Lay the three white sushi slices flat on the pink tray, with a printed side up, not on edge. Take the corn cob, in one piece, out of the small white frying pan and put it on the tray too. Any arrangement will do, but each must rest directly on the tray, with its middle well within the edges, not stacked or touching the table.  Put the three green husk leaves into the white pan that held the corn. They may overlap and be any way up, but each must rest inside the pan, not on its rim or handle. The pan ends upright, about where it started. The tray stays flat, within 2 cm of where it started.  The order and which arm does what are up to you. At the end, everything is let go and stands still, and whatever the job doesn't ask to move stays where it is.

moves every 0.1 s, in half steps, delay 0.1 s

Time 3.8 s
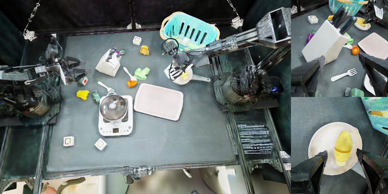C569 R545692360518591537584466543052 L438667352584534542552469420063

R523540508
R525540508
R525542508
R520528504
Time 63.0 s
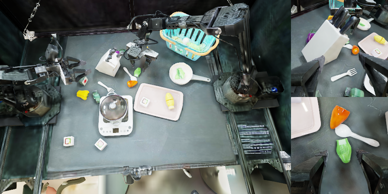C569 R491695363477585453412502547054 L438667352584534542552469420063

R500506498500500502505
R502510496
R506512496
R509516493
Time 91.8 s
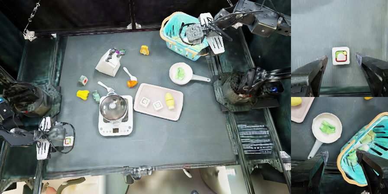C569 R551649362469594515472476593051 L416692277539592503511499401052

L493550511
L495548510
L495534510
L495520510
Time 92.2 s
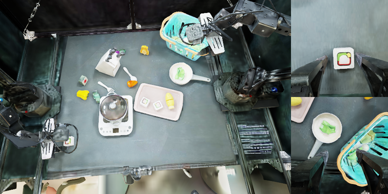C569 R551649362469594515472476593051 L416699277539592503511499401052

L498506504502502500500
L500498494500502500500
hold
hold
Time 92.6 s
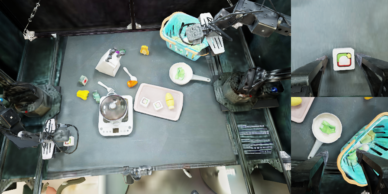C569 R551649362469594515472476593051 L416699277539592503511499401052

hold
hold
hold
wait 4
L500502500500500500472
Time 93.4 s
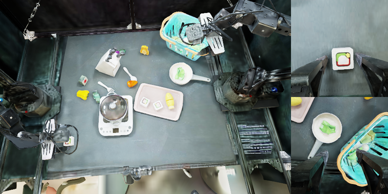C569 R551649362469594515472476593051 L416699277539592503510499401052

L500500500500500500472
L500500500500498500483
L500500500500498500488
L500500502500500500488
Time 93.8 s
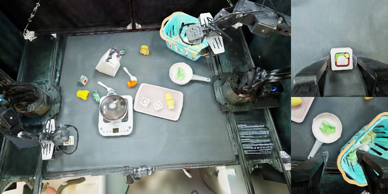C569 R551649362469594515472476593051 L416699276539592503510499401037

L500500500498500500488
hold
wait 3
L513482515498490500490
L528464528498480500490
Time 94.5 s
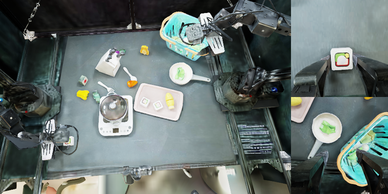C569 R551649362469594515472476593051 L416699276539592503511498401037

L550436552498460500490
L567416570500448500490
L571408588498438500490
L572406600498434500490
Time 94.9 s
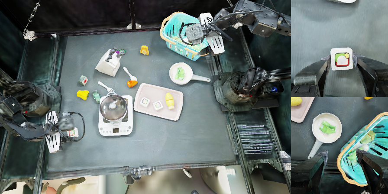C569 R551649362469594515472476593051 L426686288537592513536499407037

L567412614498434500490
L564418622498436500490
L562432625500432500490
L564442630500428502490
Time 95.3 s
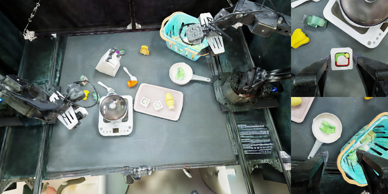C569 R551649362469594515472476593051 L438673309528592526570498429037

L581456621500428502490
L599466612500430500490
L623482590500452498490
L639496573500474498490
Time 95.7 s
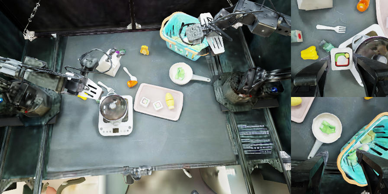C569 R551649362469594515472476593051 L454667329515593535592500462037

L648510550500486498490
L654518534500488496490
L657524523500488496490
L655526516500488494490
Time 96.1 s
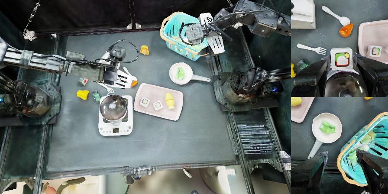C569 R551649362469594515472476593051 L480671335512592536595500469037

L652532512500488494490
L646534510498488494490
L618540499500492494490
L589544491500496494490
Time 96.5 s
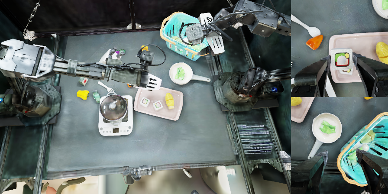C569 R551649362469594515472476593051 L502679335511592537596499473037

L555550484500502496490
L534558481502504498490
L520544482502504496490
L516532481500504494490
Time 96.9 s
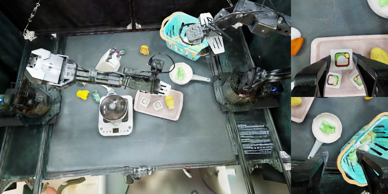C569 R551649362469594515472476593051 L510692334509592537597501474037

L509522489500504494490
L502524494
L502514496
L502506494500500500490
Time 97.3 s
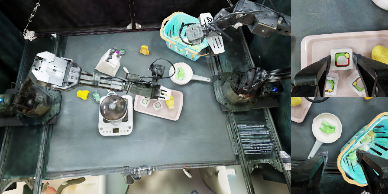C569 R551649362469594515472476593051 L511698332512592537596499472037

L502494496
L504488496
L504488494
L504488496
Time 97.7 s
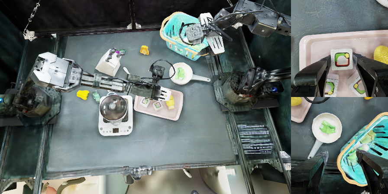C569 R551649362469594515472476593051 L511699332511592537596500472037

L504488496
L504488496
L504488496
L504488496
L504488496
L504488496
L504488496
L504490496
L504492496
L504492496
L504492498
L504492498
L504492498
L504492498
L504492498
L504492498
L504492498
L504492498
L504492498
L504492498
L504492498
L504492498
L504492502
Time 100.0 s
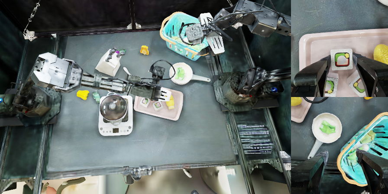C569 R551649362469594515472476593051 L511699332511592537596500472037

L504492502
L502492502
L502492502500500498516
L504492502500500498516
L504492502500500498512
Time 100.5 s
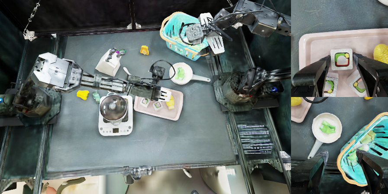C569 R551649362469594515472476593051 L511699332511592537596500472050

L502492502
L502492502
L502492502
L502492502
L502492502
L502492502
L504470500
L506446500498500496500
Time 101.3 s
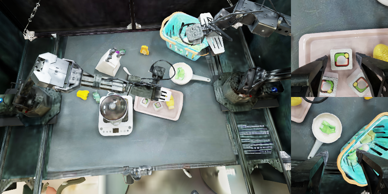C569 R551649362469594515472476593051 L511698332511592537596500472052

L486416497
L466400493498502500500
L432406493
L411424489500500502500
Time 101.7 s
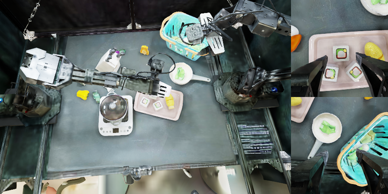C569 R551649362469594515471476593051 L509684332513592536596497472052

L414450491
L426470492502502502500
L454494496
L476508500
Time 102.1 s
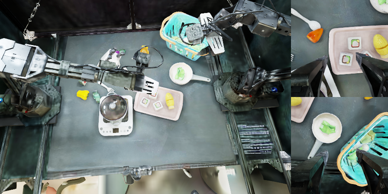C569 R551649362469594515471476593051 L496673330514592536596496472052

L488514499
L490516501
L490514501
L492514501
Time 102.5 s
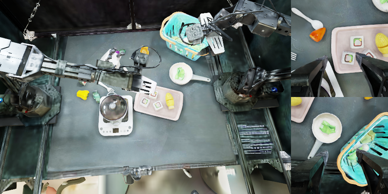C569 R551649362469594515471476593051 L495674330514592537596497471052

L492512499
L492512501
L492512501
L492512499
L492512499
L492512499
L492512501
L492512499
L494510500
L492512501
L492512499
L492512499
L492512501
L492512499
L492510499
L492512499
L492512499
L492512499
L492512499
L492512499
L492514499
L496508500
L496506500
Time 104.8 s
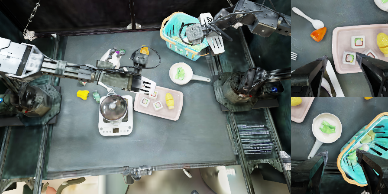C569 R551649362469594515471476593051 L494674330513592537596497471052

L498506500
L498506500
L498506500
L498506500
L498506500
L498506500
L496508500
L496508500
L498506500
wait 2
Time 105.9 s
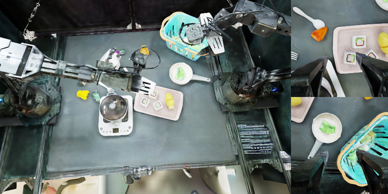C569 R551649362469594515471476593051 L494675330513592537596498471052

done
